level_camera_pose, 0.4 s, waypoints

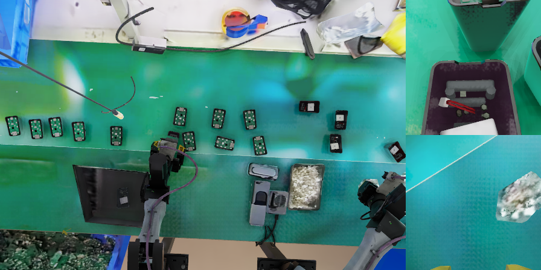R 550 1319 -87, 19 92 35, 84 3 -53, 26. L -108 1448 57, 16 69 71, 97 0 -22, 63. Camera 1489, 1 100 7, 100 -1 0
R638830228519592535584503447026 L473862264516569571597500478063

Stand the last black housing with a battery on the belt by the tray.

R637828226521591534584501446026 L473862264516568571597500477062
